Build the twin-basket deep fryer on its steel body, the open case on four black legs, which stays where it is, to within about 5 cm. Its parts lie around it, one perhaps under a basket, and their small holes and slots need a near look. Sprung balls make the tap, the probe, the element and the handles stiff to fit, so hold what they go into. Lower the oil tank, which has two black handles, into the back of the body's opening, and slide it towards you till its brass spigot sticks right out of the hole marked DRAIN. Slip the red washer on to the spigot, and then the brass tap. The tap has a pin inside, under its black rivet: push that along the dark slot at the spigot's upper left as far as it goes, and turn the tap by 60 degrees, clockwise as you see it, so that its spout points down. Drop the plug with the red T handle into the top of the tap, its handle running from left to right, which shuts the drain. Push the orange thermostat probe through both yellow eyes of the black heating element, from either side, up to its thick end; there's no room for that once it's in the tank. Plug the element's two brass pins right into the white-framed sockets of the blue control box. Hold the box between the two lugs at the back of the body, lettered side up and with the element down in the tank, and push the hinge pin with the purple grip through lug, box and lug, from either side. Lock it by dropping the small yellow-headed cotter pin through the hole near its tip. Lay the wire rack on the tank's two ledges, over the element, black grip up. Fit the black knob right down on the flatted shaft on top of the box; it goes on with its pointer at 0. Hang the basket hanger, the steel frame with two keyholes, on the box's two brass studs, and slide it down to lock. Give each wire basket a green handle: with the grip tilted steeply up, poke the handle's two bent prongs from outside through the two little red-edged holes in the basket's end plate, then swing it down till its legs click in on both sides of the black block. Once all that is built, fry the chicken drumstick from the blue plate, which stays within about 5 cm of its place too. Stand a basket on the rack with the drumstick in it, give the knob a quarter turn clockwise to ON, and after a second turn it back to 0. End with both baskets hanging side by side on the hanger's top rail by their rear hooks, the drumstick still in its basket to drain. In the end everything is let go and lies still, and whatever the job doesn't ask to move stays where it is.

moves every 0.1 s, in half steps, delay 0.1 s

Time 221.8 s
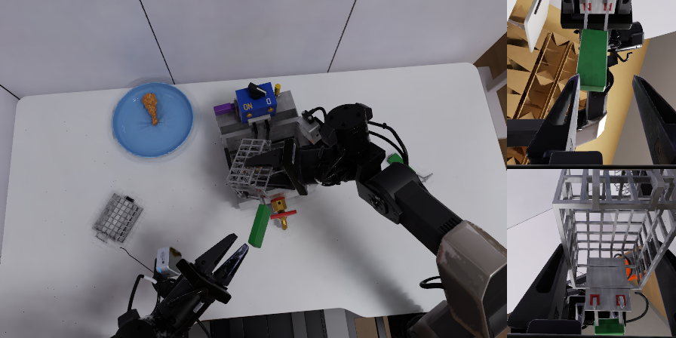C574 R499656291408539502537588470062 L496645261567496575461413530043

L500506498
L500506498
L500506498
hold
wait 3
R542468469 L475492505508504519540
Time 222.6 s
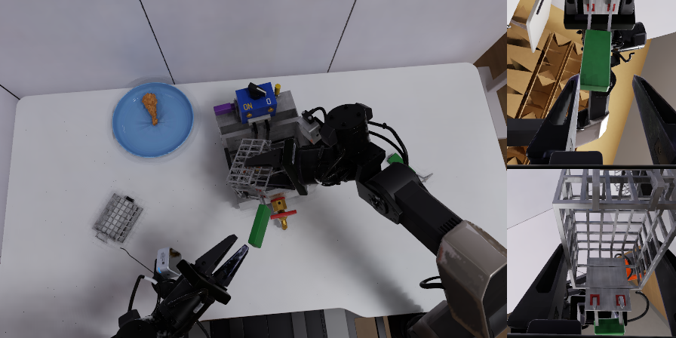C574 R499656291408539502537588470062 L496646260567497574462413531043

R584438440 L452482510514510536540
R620446454513510490490 L419496520521510543534
R637472484527518479490 L404522525526512550516
R634524526528520467490 L398554528525508557506
R622560555527522459490 L398562530523506557500
